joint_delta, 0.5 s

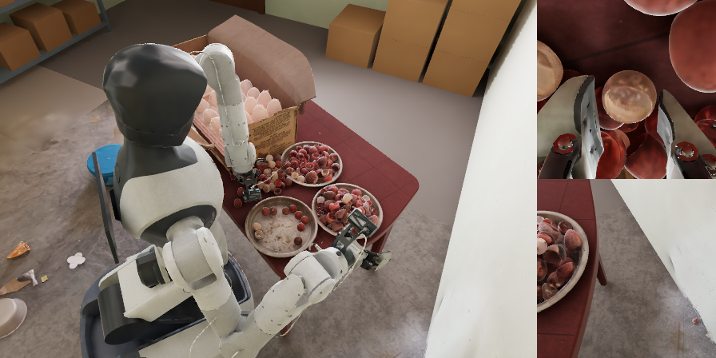R joints -80 -58 120 -130 -35 -7 77, 458 -344 288, 93 25 -27, 26 -97 -3, 126. L joints 139 90 -115 -128 2 0 -33, 291 202 20, 18 27 -95, -96 26 -11, 33. Camera 3 -717 1123, 25 61 -75, 93 -38 0

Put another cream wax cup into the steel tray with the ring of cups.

L506500500505502499498475
